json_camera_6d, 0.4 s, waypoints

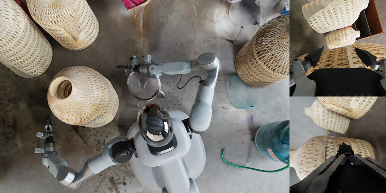R -192 -209 1610, -91 -12 41, 41 -1 91, 0. L -683 147 1636, -15 -93 33, 27 -36 -89, 92. Camera 1963, -7 -16 -98
{"right": {"position": [-0.192, -0.209, 1.610], "rotation": [0.101, -0.993, -0.056, 0.410, -0.009, 0.912], "gripper": 0.000}, "left": {"position": [-0.683, 0.147, 1.636], "rotation": [-0.951, 0.042, -0.308, 0.273, -0.355, -0.894], "gripper": 0.092}}

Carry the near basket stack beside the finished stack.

{"right": {"position": [-0.244, -0.184, 1.710], "rotation": [0.254, -0.947, 0.199, 0.327, 0.278, 0.903], "gripper": 0.000}, "left": {"position": [-0.610, 0.225, 1.681], "rotation": [-0.916, 0.401, -0.015, -0.116, -0.301, -0.947], "gripper": 0.092}}
